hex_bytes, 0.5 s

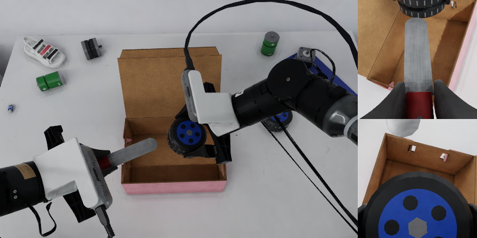R 6 538 269, -70 71 0, -18 -18 97, 70. L -134 492 196, 56 67 49, 42 28 -86, 21. Camera 706, -2 87 49, 100 2 0

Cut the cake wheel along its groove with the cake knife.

8057FC8048078037F4ACE7FE7FB8467E67E97E8FFF
